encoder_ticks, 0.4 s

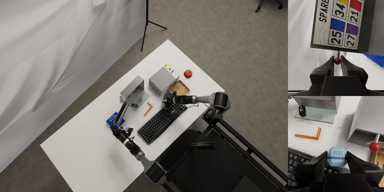R joints 20 103 -48 -24 10 38, 348 -116 61, 49 20 -85, 27 -96 -6, 50. L joints 2 94 -35 0 -46 79, 442 326 205, 98 6 -16, -15 -20 -97, 17. Camera 189 252 1434, 21 -19 -96, -68 -73 -1
2280,3218,1505,1775,2160,2485,50,2075,3120,1655,2044,1524,2945,17

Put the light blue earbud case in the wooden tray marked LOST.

2179,3107,1688,1781,2036,2421,46,2088,3213,1501,2047,1597,2939,11
